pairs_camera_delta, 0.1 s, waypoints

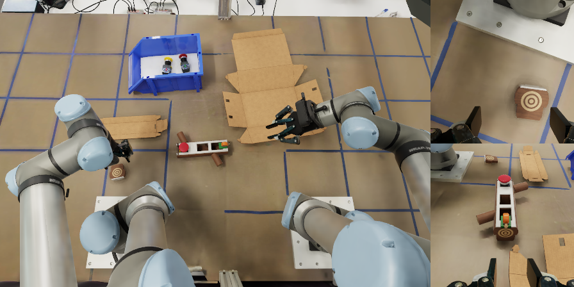R 194 -40 842, -77 27 58, -9 -95 31, 36. L -347 70 852, 2 52 86, -94 31 -17, 75. Camera 959, 1 -31 -95

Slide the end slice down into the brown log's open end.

R: position x=+0 y=+1 z=+0 rotation rx=+0.1 ry=+0.5 rz=+0.0 grip=+1 | L: position x=-37 y=+23 z=+23 rotation rx=-1.8 ry=+6.9 rz=+11.1 grip=+3
